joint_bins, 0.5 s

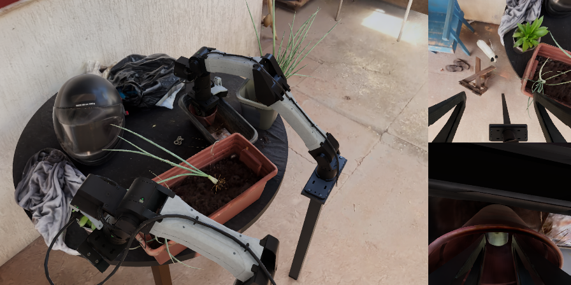R joints 1 142 131 -80 0 104, 478 -302 53, -1 0 -100, -97 23 1, 39. L joints 12 78 99 -84 6 11, 279 355 310, 47 1 -88, 0 -100 -1, 98. Camera -146 610 1090, 36 -57 -73, -85 -53 0

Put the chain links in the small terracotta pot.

130 117 131 125 131 111 98 128 128 128 128 128 128 255
